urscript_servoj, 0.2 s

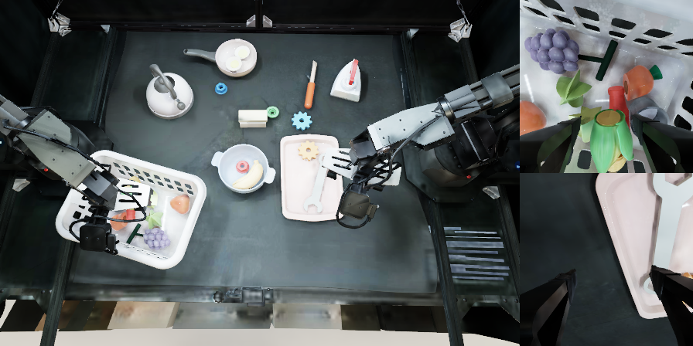R joints 14 -9 40 0 59 -59, -67 -217 70, 0 -2 -100, 28 96 -1, 62. L joints -35 -14 48 -2 56 57, -130 278 61, 0 0 -100, 3 100 0, 52. Camera -318 -13 784, 35 0 -94, 2 -100 0
servoj([0.2407, -0.1597, 0.7021, 0.0053, 1.0274, -1.0255]) # right
rq_move(5) # right
servoj([-0.6037, -0.2505, 0.8323, -0.0280, 0.9795, 0.9922]) # left
rq_move(45) # left

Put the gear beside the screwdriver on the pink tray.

servoj([0.1952, -0.1570, 0.6872, 0.0069, 1.0386, -1.0709]) # right
rq_move(0) # right
servoj([-0.6030, -0.2753, 0.8080, -0.0278, 1.0287, 0.9912]) # left
rq_move(40) # left
